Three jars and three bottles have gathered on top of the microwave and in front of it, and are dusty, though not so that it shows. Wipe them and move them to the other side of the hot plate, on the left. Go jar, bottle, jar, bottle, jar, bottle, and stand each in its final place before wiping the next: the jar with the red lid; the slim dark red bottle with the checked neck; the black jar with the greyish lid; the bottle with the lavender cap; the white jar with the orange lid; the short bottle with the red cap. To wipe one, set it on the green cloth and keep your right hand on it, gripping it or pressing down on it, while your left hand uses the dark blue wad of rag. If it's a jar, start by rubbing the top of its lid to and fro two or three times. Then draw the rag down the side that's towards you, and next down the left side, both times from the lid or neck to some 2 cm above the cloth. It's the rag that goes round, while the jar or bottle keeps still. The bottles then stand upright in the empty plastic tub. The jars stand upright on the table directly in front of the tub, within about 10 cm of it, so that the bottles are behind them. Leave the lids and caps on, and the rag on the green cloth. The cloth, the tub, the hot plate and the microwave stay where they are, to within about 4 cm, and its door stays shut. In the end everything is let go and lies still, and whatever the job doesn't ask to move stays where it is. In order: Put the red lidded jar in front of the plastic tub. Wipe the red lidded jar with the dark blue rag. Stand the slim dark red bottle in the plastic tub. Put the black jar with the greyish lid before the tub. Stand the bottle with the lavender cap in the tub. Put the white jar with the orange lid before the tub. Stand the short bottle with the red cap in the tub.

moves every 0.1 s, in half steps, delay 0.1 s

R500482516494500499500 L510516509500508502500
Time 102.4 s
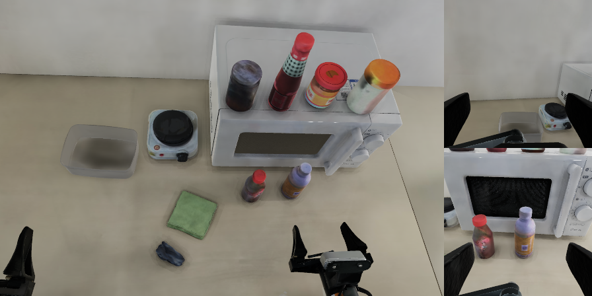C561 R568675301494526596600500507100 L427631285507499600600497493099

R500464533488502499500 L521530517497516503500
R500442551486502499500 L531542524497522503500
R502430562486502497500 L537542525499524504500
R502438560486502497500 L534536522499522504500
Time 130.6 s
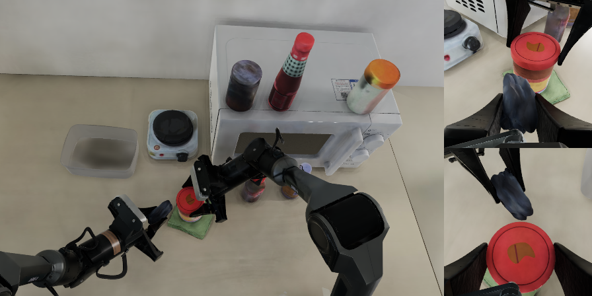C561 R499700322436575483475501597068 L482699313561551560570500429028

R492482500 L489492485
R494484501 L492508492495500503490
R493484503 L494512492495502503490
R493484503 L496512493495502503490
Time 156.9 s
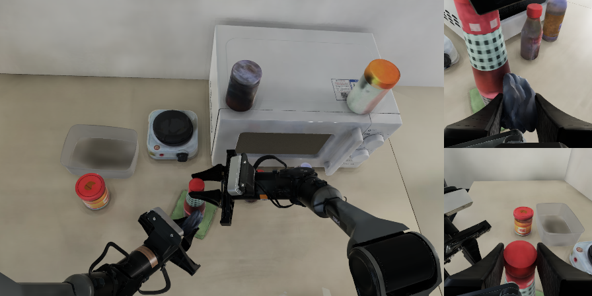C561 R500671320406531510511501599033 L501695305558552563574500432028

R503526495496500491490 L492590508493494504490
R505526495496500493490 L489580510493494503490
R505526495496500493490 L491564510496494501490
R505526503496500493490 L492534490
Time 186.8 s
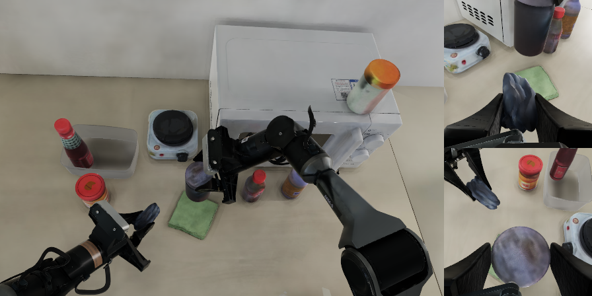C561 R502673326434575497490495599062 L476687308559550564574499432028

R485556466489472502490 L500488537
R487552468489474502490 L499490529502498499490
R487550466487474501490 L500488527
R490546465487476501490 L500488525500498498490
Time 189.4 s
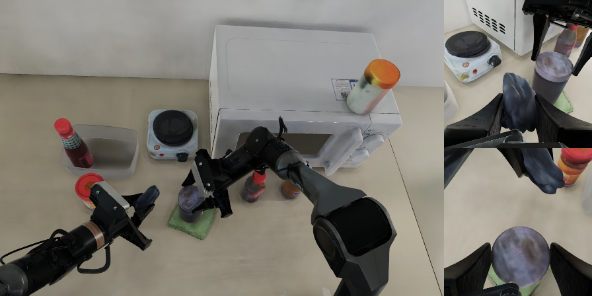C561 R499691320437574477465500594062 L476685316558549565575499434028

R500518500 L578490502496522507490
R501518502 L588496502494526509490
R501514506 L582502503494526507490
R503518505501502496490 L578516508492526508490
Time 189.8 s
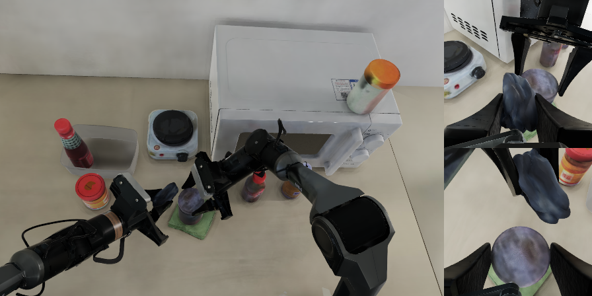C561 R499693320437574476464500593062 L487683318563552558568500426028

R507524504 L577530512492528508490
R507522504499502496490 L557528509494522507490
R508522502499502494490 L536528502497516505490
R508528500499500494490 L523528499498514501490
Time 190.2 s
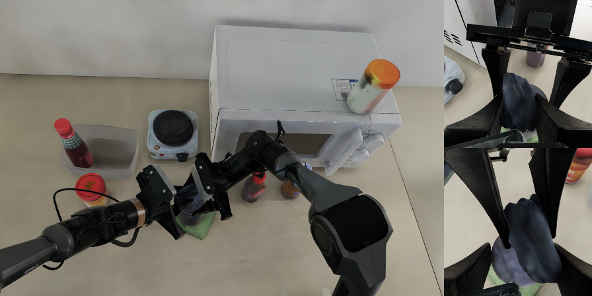C561 R499694320437574476465500594062 L498687321567557547558500418028

R508526500499500494490 L490520481498510500490
R510526502499502494490 L459512464499506498490
R510526502499502494490 L452512460
R510526502499500494490 L462512468
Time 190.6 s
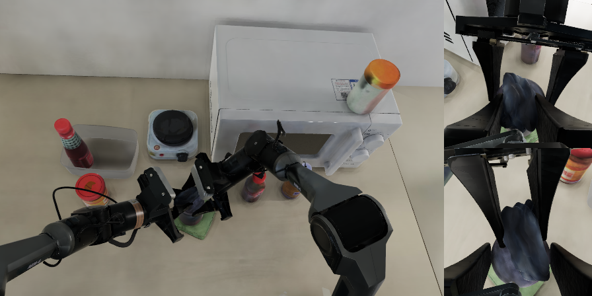C561 R499694320437574476465501594062 L496689318570557544554499416028

R510524500499500494490 L478510480
R508524500499500494490 L512508501
R508524502499500494490 L541504520
R508522502499500494490 L551502528
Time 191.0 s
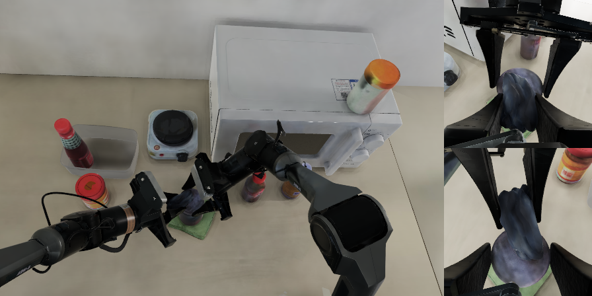C561 R499695320437574476465501594062 L495689317570557544554499416028

R508520500 L539504519
R506518499 L522504509
R506518499 L485506486
R506518499 L454510467
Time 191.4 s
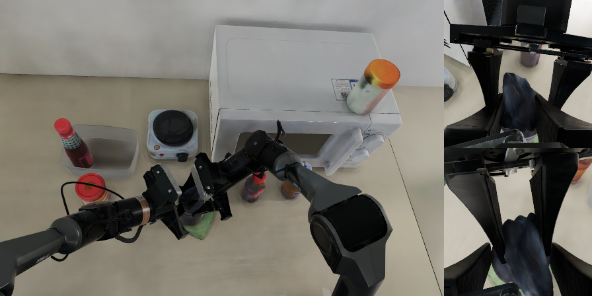C561 R499695320437574476465501594062 L500689321570557543553500415028

R506518499 L442510460
R506518499 L456510469
R508518500 L474508478
R508516500 L512506501
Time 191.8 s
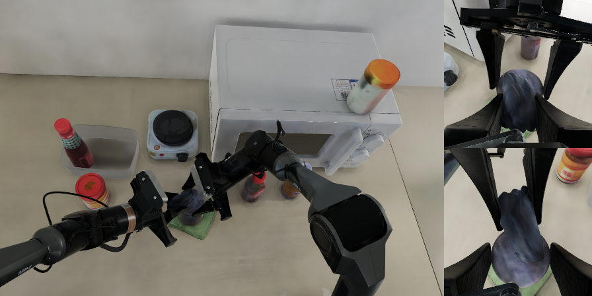C561 R499695320437574476465501594062 L494689317570557544554498416028

R507518497 L541504520
R507518497 L553502529
R507516497 L541502520
R508516500 L522504509
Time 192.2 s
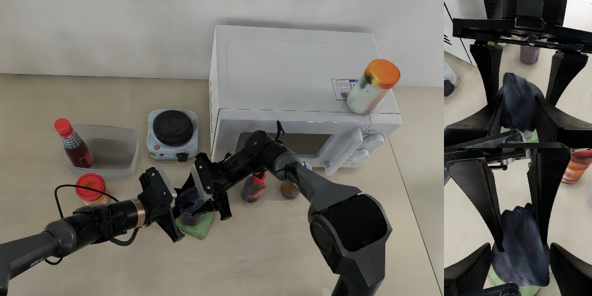C561 R499695320437574476465501594062 L499689320570557543553500415028

R508518500 L483506486
R508518500 L454510467
R507516497 L440510459
R507516497 L437500452500492498490
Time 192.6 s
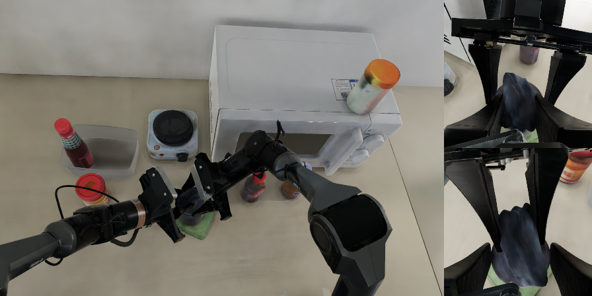C561 R499695320437574476465501594062 L497689318570557543553499415028

R509518498 L438488448503486497490
R508518500 L458500435506480493490
R508516500 L480514427509478490490
R507518497 L492520437508480492490
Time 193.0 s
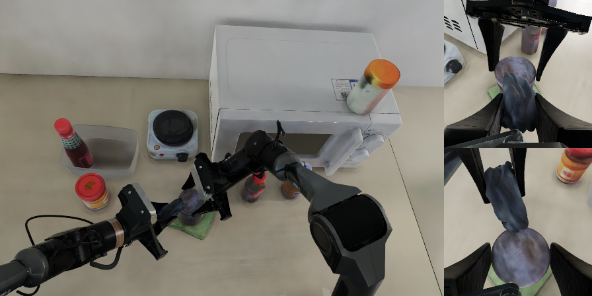C561 R499695320437574476465501594062 L489689309568555549559499419028

R507518497 L508528457511478490490
R509518498 L528534470511476488490
R508518492 L532524505510482492490
R506516485 L521510540507486496490
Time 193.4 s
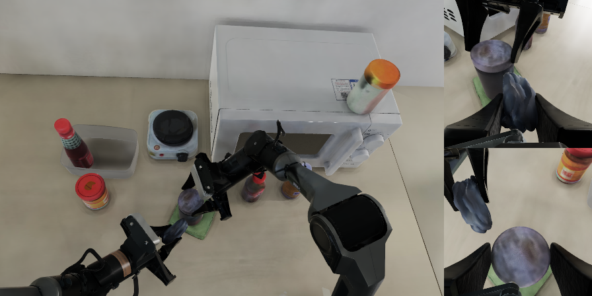C561 R499695320437574476465501594062 L492695300565550557567498426028

R508518485 L518508537504494499490
R510518486 L520516521502500500490
R510518486 L518534510497500503490
R508518485499496496490 L520550509494500507490
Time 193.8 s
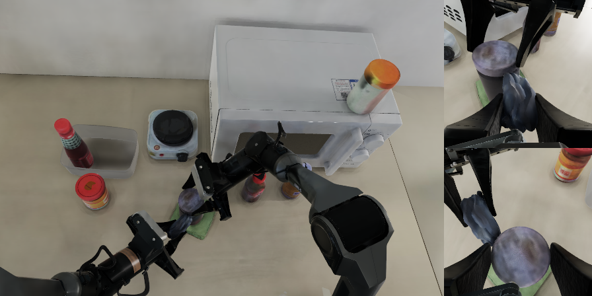C561 R499695320437574478468501595062 L494697304563549560569499428028

R508518485499494496490 L514560510492498506490
R506516485499494496490 L506564510492496506490
R506516483499494496490 L502552509495496503490
R508518483499494496490 L500540508496496501490
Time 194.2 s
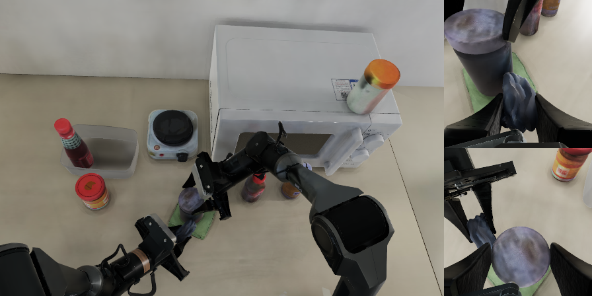C561 R499695321436574479468500595062 L497708304561556556568500427028

R507518489499494494490 L498518489
R507516497499494494490 L495502468
R507518497499494496490 L470478472503498497490
R507518496499494496490 L443462482505498497490
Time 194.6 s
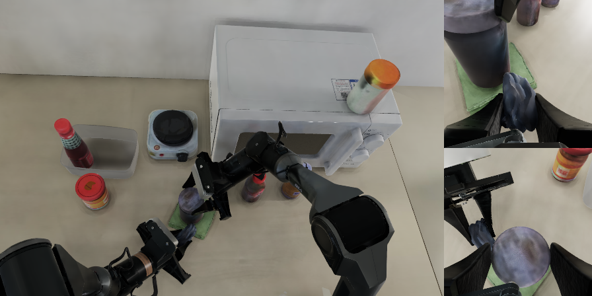C561 R499695321436574478468500595062 L497712302560557556569499427028

R507518496499494494490 L433452495507498496490
R507518496499494494490 L441446515508498494490
R507518496499494494490 L451442532510502492490
R507518496499496494490 L460446540508502494490
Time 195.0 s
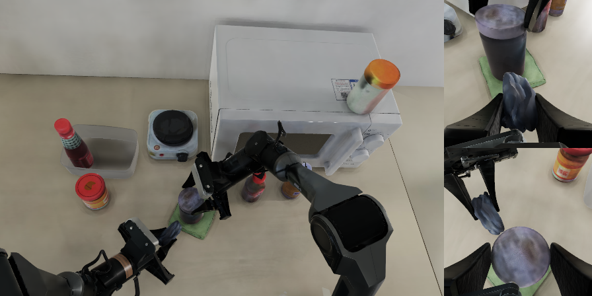C561 R499695321437574478468501595062 L487704303560553559571499429028

R507518496499496494490 L471452545507504496490
R507518496499496494490 L481456553505504497490
R507518496499496494490 L493464546505502497490
R501518494499496494490 L518476527
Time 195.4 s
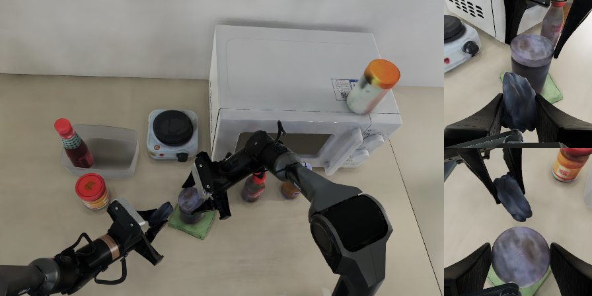C561 R499695321437574478468501595062 L483696312562549561570499429028

R493518494499496494490 L540488514
R495518495501496496490 L534506506
R497518493501496496490 L516526504497500503490
R498516491501492496490 L512544501497502505490
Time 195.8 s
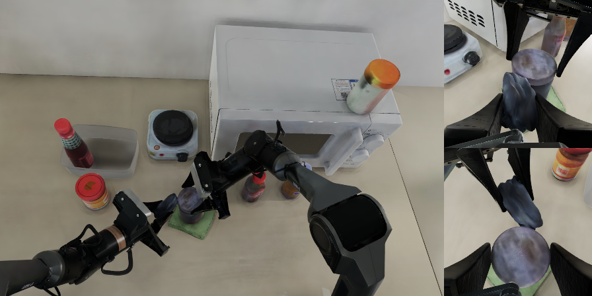C561 R499695321437574478469502595062 L486695315562549562571498430028

R498516489501492496490 L513556497496504507490
R498516489501492496490 L514564495496504507490
R498516491501494496490 L514566495496506507490
R498516491501494496490 L515550499497504505490
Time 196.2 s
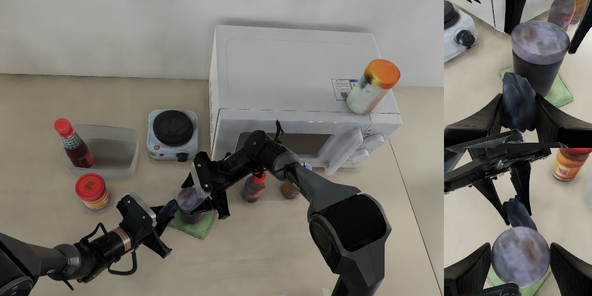C561 R499695321437574478468502595062 L486706315559555559571498430028

R500516492501494496490 L512538501
R506516493501494496490 L492516492
R514516493501494496490 L472500481504504501490
R508512494500494498490 L469470476504502499490
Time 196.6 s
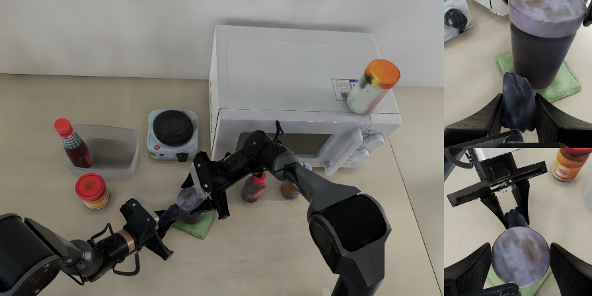C561 R499695321437574478468502595062 L486712315559558557571498429028

R501508496502494499490 L473452477507502497490
R497506497 L482442481507502496490
R496504499502496500490 L484452482
R492490500 L482450479503502497490
